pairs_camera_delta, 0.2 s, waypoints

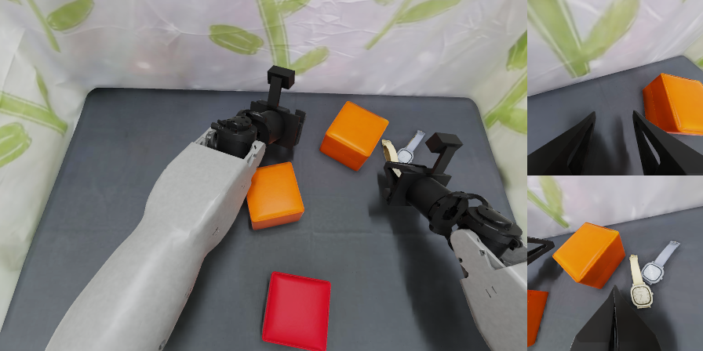R 254 -17 550, -22 -49 84, 96 5 28, 0. L 59 -129 585, 50 -38 78, 85 37 -36, 55. Base. Camera 552, 1 -39 -92

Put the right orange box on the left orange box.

R: position x=+0 y=-22 z=+25 rotation rx=+0.2 ry=-0.4 rz=-0.3 | L: position x=+30 y=-7 z=+36 rotation rx=+0.0 ry=-0.2 rz=-0.1 grip=+1 | base forward=+0 left=+0 turn_left=+0.0
